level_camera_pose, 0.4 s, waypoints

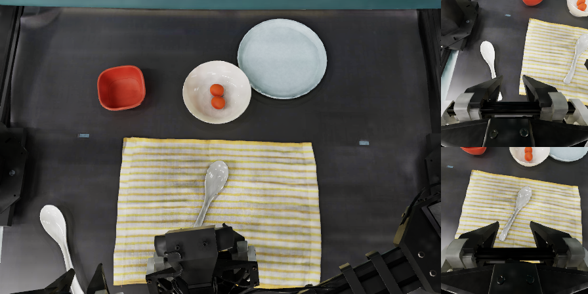R -29 593 28, -5 74 68, 99 -4 12, 61. L -214 604 -28, -10 69 72, 99 -3 16, 39. Camera 689, 0 96 28, 100 0 0
R493648257495574568599496512061 L446651243490569572599497516039

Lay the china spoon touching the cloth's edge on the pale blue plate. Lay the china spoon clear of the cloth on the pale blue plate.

R491651252503573568600499498061 L443654236478567571595498531038
